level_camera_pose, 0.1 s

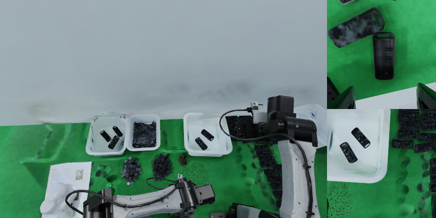R 336 577 344, -3 87 49, 100 1 3, 98. L 57 784 106, -3 100 1, 98 3 -22, 58. Camera 884, 0 78 63, 100 1 0
R584644336497587549600501503098 L514696277497600501598503478058

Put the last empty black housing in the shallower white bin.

L514707275498600502597502477059
